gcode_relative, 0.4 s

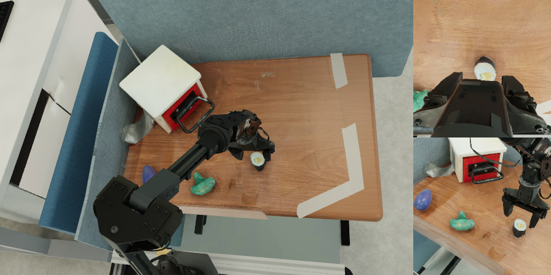R 292 -116 53, -2 1 -100, 5 -100 -1, 49. Camera 15 -248 765, 38 30 -87, 17 -95 -25

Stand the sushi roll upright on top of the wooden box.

G91 G1 X-0.5 Y-0.3 Z-4.4 A0.2 B0.2 C0.1 S50.0
